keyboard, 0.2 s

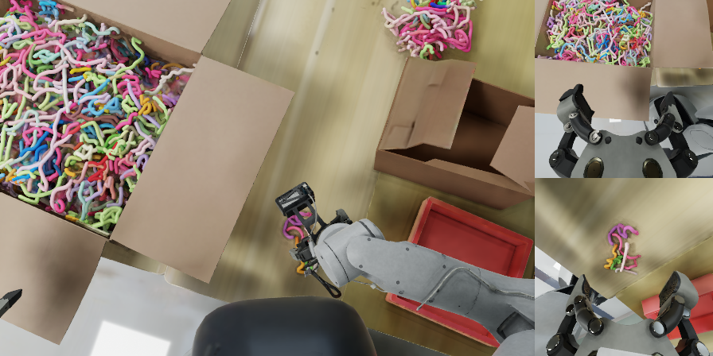R 102 1159 141, -14 96 22, 85 0 53, 121. L -452 929 51, 27 60 75, 94 -2 -33, 121. Camera 1259, 0 98 22, 100 0 0

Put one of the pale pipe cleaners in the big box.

R> f5 w1 q1 x39
